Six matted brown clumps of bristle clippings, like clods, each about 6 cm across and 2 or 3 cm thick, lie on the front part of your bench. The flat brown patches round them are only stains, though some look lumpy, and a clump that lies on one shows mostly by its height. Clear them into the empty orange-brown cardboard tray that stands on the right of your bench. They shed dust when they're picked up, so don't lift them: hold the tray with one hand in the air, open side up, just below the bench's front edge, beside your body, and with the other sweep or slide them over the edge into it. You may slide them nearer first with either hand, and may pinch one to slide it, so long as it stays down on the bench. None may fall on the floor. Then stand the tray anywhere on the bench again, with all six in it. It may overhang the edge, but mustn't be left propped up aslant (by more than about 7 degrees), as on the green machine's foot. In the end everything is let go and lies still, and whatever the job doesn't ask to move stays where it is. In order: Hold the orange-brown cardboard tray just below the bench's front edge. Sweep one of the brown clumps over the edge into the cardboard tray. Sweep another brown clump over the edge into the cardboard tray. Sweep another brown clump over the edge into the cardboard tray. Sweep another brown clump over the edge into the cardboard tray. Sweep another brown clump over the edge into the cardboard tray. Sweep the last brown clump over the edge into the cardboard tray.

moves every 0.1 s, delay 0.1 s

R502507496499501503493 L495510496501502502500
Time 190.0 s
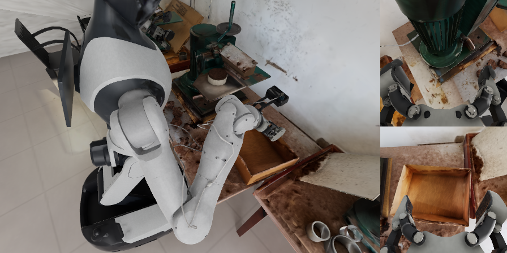C550 R576633367572557539546502411121e496636287 L471626515579560492489501401120e375631469

R504514492497501506493 L491521492502505505500
R508525484495502512482e510483490 L484538486502508509494e481484487
R511532479493502515486e514477488 L479549481503511512494e477479484
R515536473491503516476 L474556478503512514491
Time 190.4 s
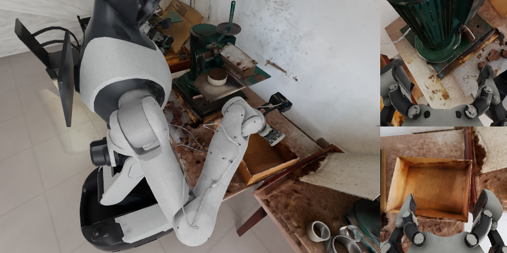C550 R578641363565567535545504411105e498633286 L467636512573567488480504402117e372627466

R515539474491503518483 L476555478503512513494
R515540474491504519475e519484502 L477555478503512513492e458407513
R514539475492504519483e521482503 L469565471504516517495e468414519
R514536473491504517477 L464573466503518519493e484440516
